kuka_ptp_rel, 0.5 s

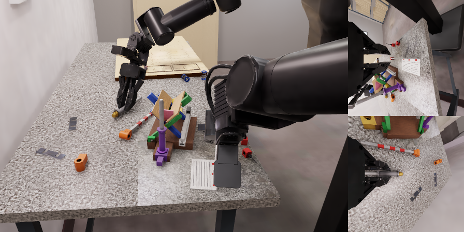R joints -69 -24 91 -42 -38 13 49, 593 -132 18, 15 50 -85, 96 -29 0, 17. L joints -26 88 -64 -135 -146 -14 26, 240 144 102, 6 -71 -71, 100 9 0, 25. Camera 242 755 499, 16 -86 -48, -98 -18 0

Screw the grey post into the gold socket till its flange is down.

R: PTP_REL {A1 -6.04, A2 -6.73, A3 3.91, A4 -15.52, A5 5.12, A6 9.83, A7 -5.86}
R: GRIP(0.0)
L: GRIP(25.8)
